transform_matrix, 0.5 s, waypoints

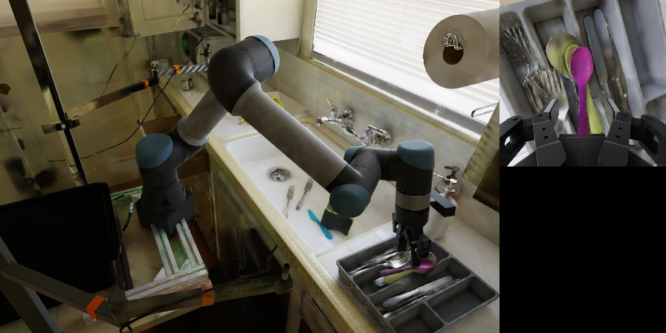R 55 -775 264, -10 -21 -97, -82 -54 20, 55. Camera -634 -672 942, 72 38 -58, 46 -89 0
matrix: 0.570 -0.815 -0.103 0.055 -0.814 -0.542 -0.210 -0.775 0.116 0.203 -0.972 0.264; gripper: 0.055

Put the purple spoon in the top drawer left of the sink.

matrix: 0.575 -0.810 -0.111 0.053 -0.811 -0.548 -0.204 -0.777 0.105 0.207 -0.973 0.257
